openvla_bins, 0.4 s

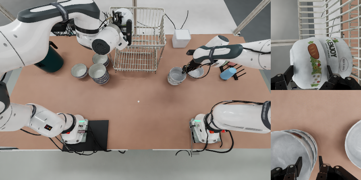R 436 -157 922, -19 39 90, 96 -11 25, 39. L -87 -426 672, 15 -71 69, -5 69 72, 73. Camera 936, -2 -36 -93

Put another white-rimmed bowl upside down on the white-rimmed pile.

128 127 128 128 128 128 102 128 128 128 128 128 128 110
